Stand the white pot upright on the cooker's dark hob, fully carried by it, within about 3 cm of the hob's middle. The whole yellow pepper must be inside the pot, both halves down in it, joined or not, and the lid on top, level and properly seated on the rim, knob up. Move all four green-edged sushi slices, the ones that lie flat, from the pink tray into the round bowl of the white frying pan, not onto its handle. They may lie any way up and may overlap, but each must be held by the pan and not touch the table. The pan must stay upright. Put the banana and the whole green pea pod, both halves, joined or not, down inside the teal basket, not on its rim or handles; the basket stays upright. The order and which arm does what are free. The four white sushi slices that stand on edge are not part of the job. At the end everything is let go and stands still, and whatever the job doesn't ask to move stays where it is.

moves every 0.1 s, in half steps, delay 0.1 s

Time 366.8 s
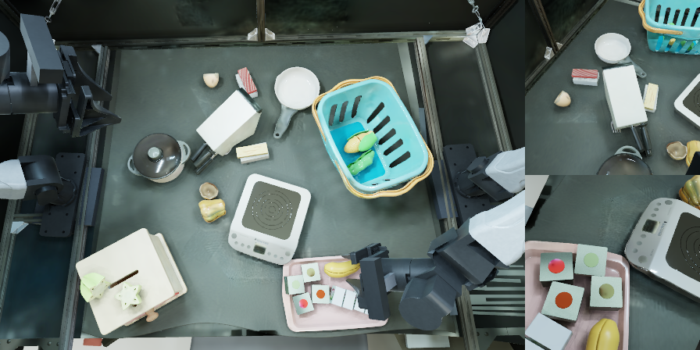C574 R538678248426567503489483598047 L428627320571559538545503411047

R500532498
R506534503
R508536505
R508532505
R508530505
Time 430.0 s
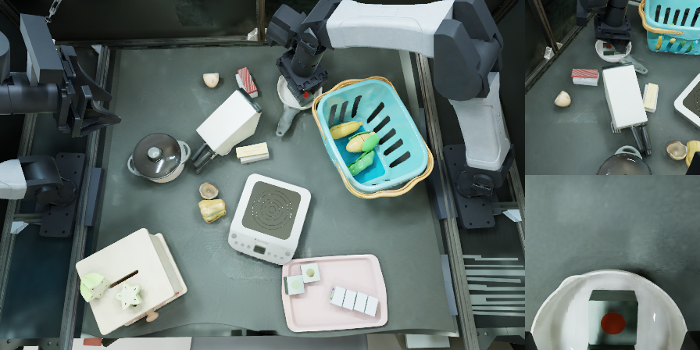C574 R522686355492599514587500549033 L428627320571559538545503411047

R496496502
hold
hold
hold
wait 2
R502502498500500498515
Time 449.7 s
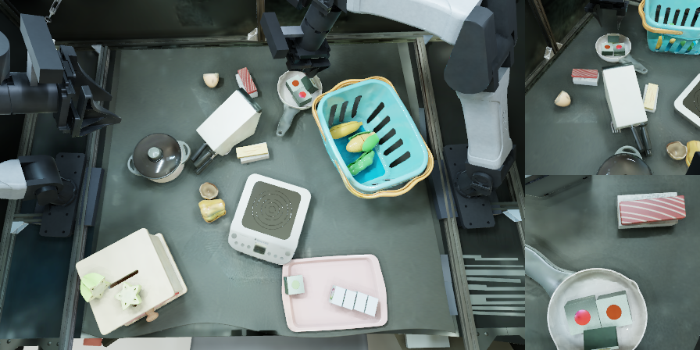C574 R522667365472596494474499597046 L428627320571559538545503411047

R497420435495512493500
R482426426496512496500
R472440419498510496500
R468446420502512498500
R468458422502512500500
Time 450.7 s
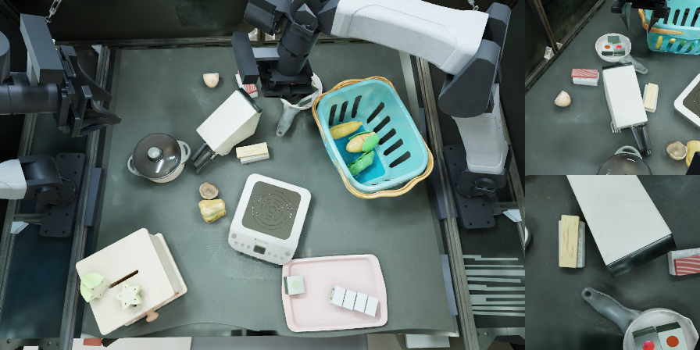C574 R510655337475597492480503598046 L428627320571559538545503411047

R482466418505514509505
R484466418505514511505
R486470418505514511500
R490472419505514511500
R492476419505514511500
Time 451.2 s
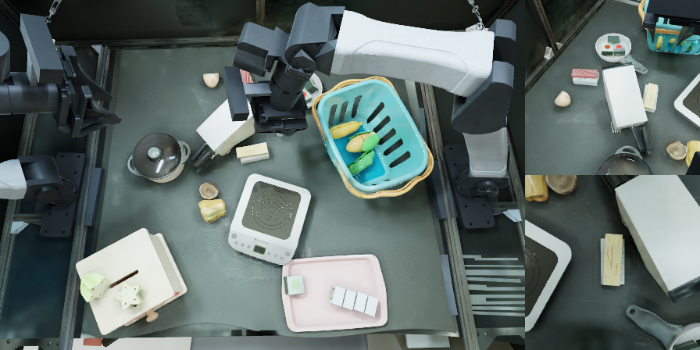C574 R507655320476597493482503598051 L428627320571559538545503411047

R496478417505512511500
R498478417505512513500
R500478418505512513500
R502480420503514512500
R502482420503514512500
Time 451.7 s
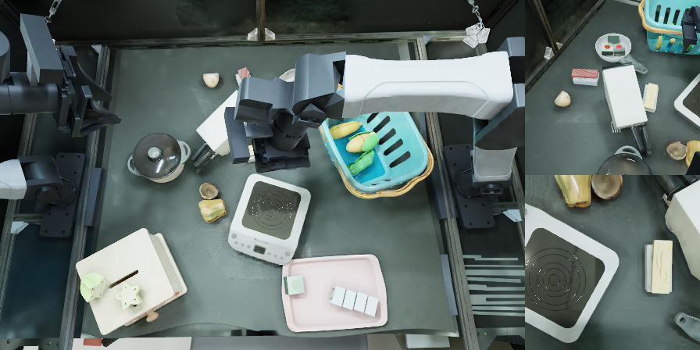C574 R508657302477597494484502599051 L428627320571559538545503411047

R506484420503514512500
R508486420503512512500
R512486421503512512500
R512486421501512512500
R514488423501514512500
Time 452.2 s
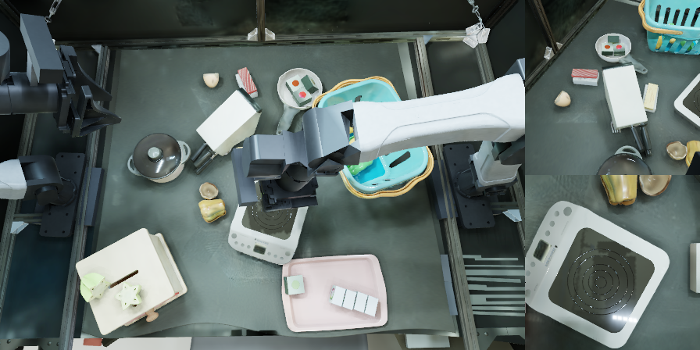C574 R512660285477597495486502599051 L428627320571559538545503411047

R516490421501514512500
R518490421501512512500
R520490422499510512500
R520490422499510512500
R520490424499510512500
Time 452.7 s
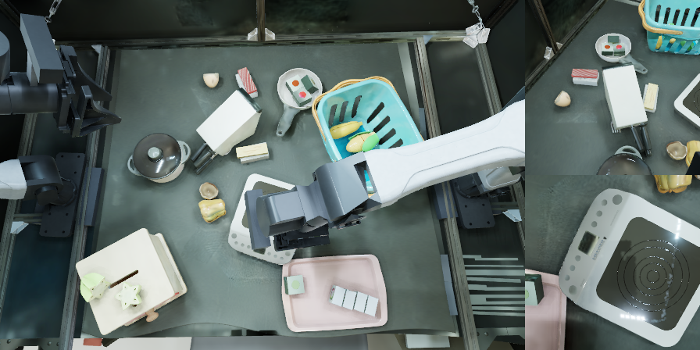C574 R517663269477597496488501599051 L428627320571559538545503411047

R518490423499510512500
R520492422499510512500
R511488447499510510500
R509488453499510510500
R506490458499510510500
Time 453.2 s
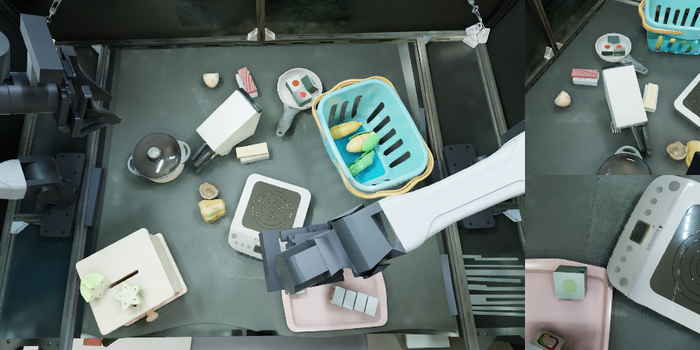C574 R522666254476597496488501599051 L428627320571559538545503411047

R508494457499510508500
R505494466499508508500
R507496469499506506500
R505498474501506506500
R504500476502506504500
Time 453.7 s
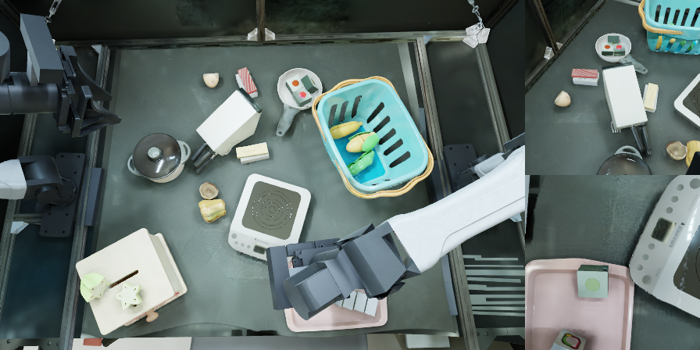C574 R524666247474597496490501600051 L428627320571559538545503411047

R504502476502506504500
R504504478502506504500
R502504478502506504500
R502504478502506502500
R502506480502506502500
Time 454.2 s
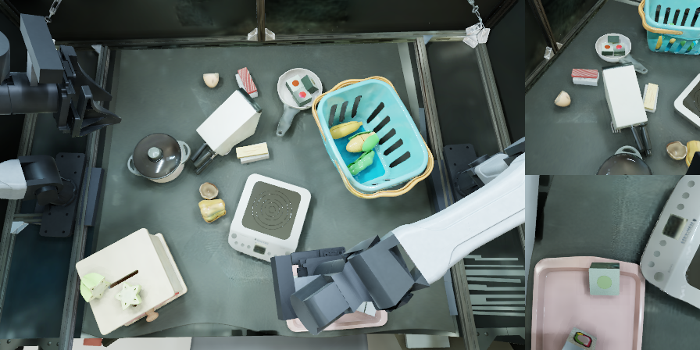C574 R526666244473596497491501600051 L428627320571559538545503411047

R500502484
R495496489502504504500
R493494491501504506500
R493494493501504506500
R493494493499504506500
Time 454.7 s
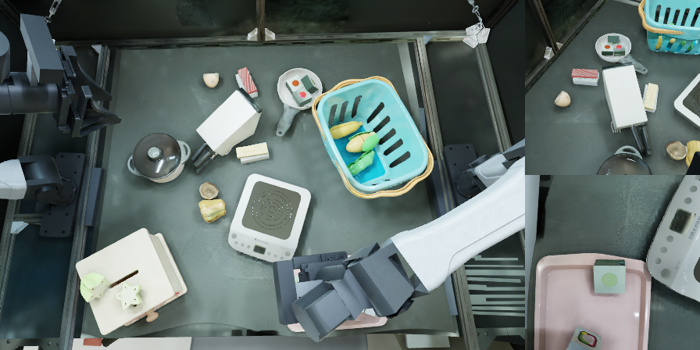C574 R527668242474597497492500600051 L428627320571559538545503411047

R493494493
R495494493
R496494496
R496494496
R498494498
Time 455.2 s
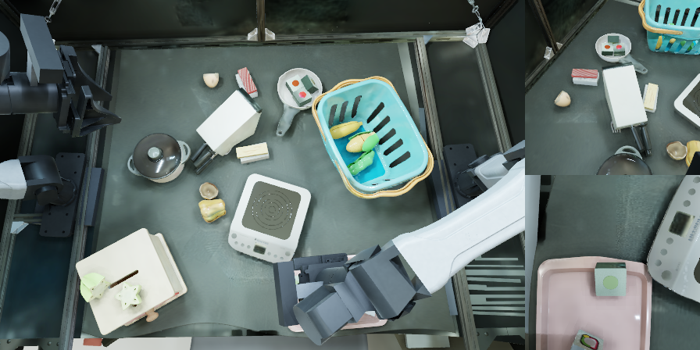C574 R526667242473596498493500600051 L428627320571559538545503411047

R498494500
R498494500
R498494500
R498494500
R498496500
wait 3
R478508500
R456520499
R438536496
R436560499503498494500
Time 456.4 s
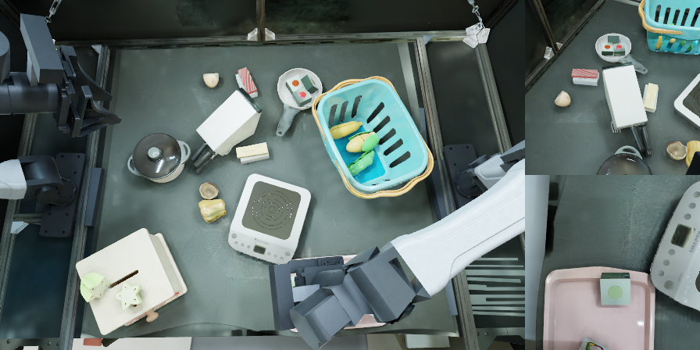C574 R522666240469595497494502600051 L428627320571559538545503411047

R451576505505498492500
R465574506505496492500
R479558504503496494500
R486548501
R490544501
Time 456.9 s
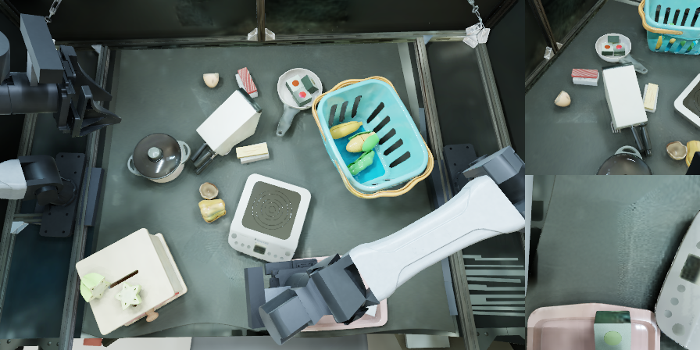C574 R513676240471596499494500600051 L428627320571559538545503411047

R494540503
R499546506501498494500
R507552511503498492500
R513558513505498490500
R515554514505498488500
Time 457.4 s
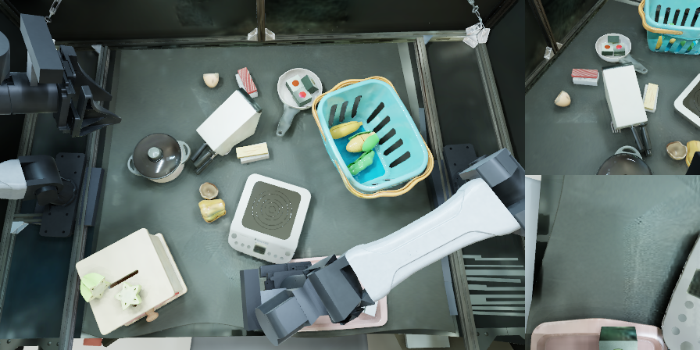C574 R510678238467594497494501600051 L428627320571559538545503411047

R513552511505498488500
R513550511503498490500
R513548511503498490500
R513544511503498490500
R513540511503498490500
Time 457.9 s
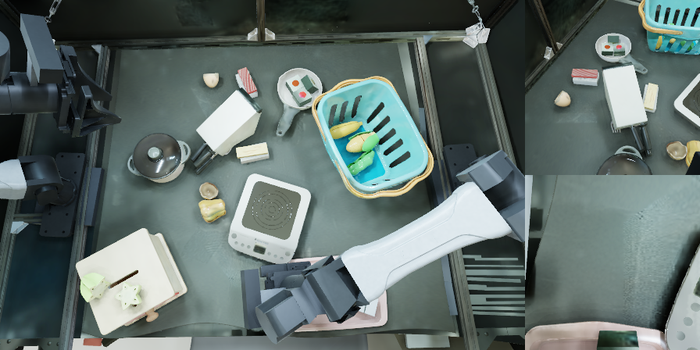C574 R511681238468595497494501600051 L428627320571559538545503411047

R513538511503498490500
R515538514503498490500
R515538514505498490500
R517538514505498490500
R515532514505498490500
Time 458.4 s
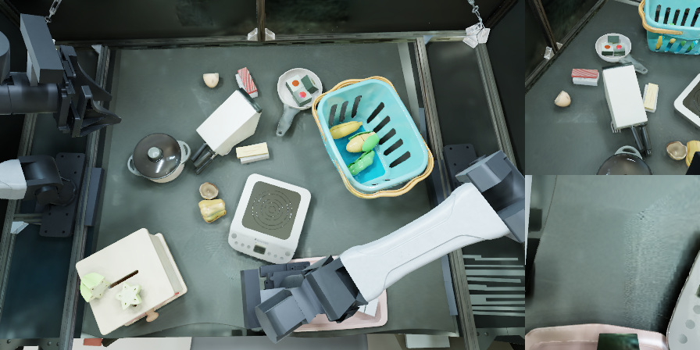C574 R511683239468595497493501600051 L428627320571559538545503411047

R511520509503498492500
R504506502
hold
R502496498
R502496500
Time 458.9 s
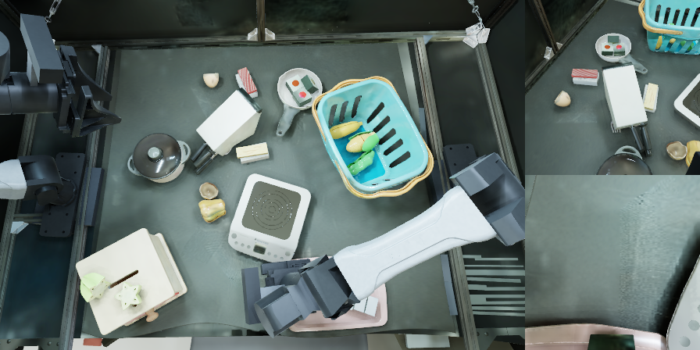C574 R512686240472596498493500600051 L428627320571559538545503411047

R502496500
R502496500
R500496500
R500496500
R498496498
R498496498
R496496498
R496496498500500502493
R496496498498500502493
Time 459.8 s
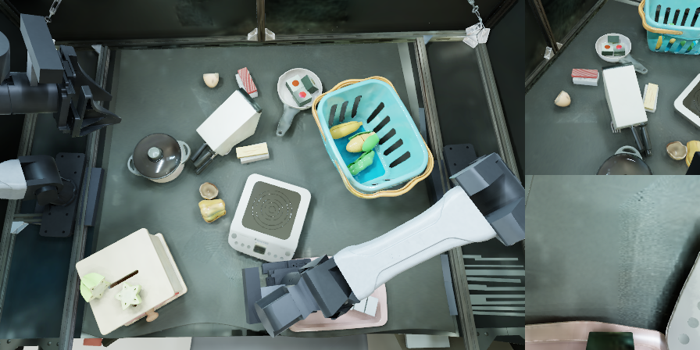C574 R513686240473596499493499600049 L428627320571559538545503411047

R496496498500500502487
R496496498500500502487
R496496498500500502487
R498498500500500502487
R498500500500500502493
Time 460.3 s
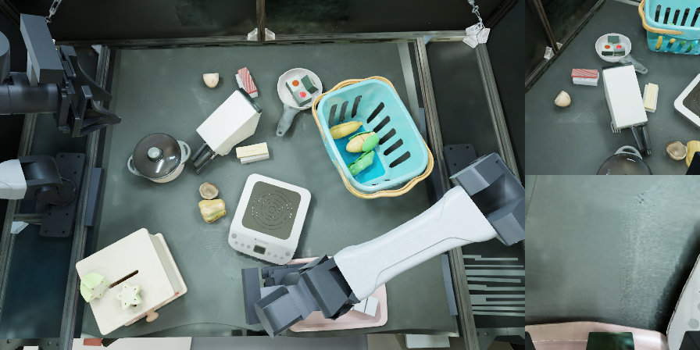C574 R512686240473596498493500600034 L428627320571559538545503411047

R500500500500500502487
R500500500500500502493
R500486500500500502493
R500474500500500500493
R497450508
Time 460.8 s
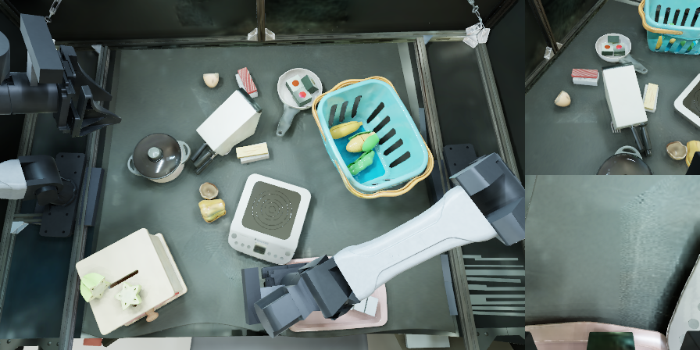C574 R512686240473596498493500600033 L428627320571559538545503411047

R495426514500496500490
R491420533500492498490
R488418559503488494490
R486426579505486494490
R485432587505486492490
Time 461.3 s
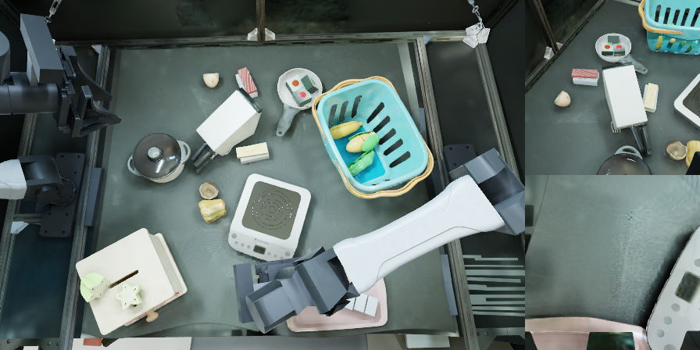C574 R509677244473596498489499599033 L428627320571559538545503411047

R489440585505486494490
R488444579503484494490
R488450577502484496490
R486450577500484496490
R486454579502486496490
